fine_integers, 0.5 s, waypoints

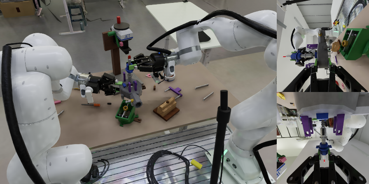R 365 50 309, -6 100 0, -100 -6 0, 29. L 388 97 170, -48 -88 -1, 0 1 -100, 41. Camera -397 231 834, 72 -21 -66, -28 -96 0
36486,5030,30859,-12486,11813,12568,2887,38809,9686,16951,-4846,-19490,19332,4117

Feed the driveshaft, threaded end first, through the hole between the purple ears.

36440,5181,28751,-12516,11798,12559,23,38807,9696,16941,-4849,-19491,19333,125
